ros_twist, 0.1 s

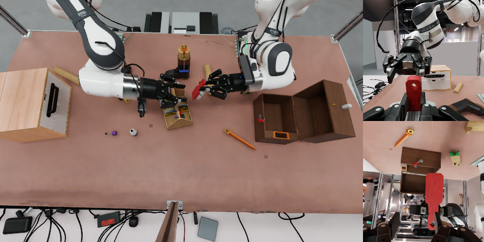R 528 36 376, -8 94 -34, -99 -10 -5, 58. L 489 112 367, 11 -99 -4, -99 -11 -2, 22. Camera 836 32 936, -32 -1 -95, -2 100 0

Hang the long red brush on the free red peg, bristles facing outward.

right_twist: {linear: {x: 0.000, y: 0.000, z: 0.000}, angular: {x: 0.00, y: 0.00, z: 0.00}}
right_gripper: {position: 0.059}
left_twist: {linear: {x: -0.064, y: -0.030, z: -0.131}, angular: {x: 0.40, y: 0.13, z: 0.10}}
left_gripper: {position: 0.000}
